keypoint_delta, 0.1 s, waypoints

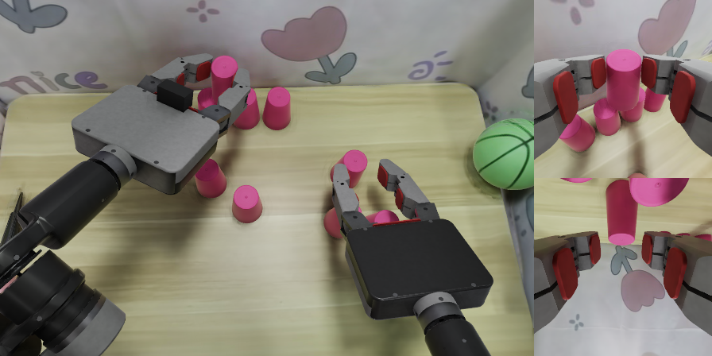R 178 601 203, -9 59 80, -99 -1 -11, 61. L -55 539 353, 38 49 78, 90 1 -44, 42. Camera 707, 3 95 30, 100 -3 0

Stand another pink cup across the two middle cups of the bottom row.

R499536518505499503494499500 L499509499496499503504499498
